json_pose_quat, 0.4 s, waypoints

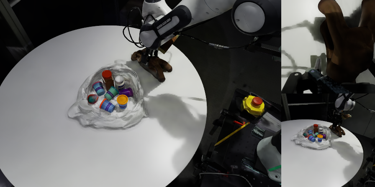R 636 -198 41, -3 0 -100, 5 100 0, 84. Camera 304 468 866, 28 -47 -84, -86 -51 0
{"arm": {"position": [0.636, -0.198, 0.041], "rotation": [0.014, -0.023, -1.000, -0.001], "gripper": 0.084}}

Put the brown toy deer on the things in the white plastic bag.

{"arm": {"position": [0.639, -0.197, 0.035], "rotation": [0.001, -0.024, -1.000, 0.001], "gripper": 0.075}}
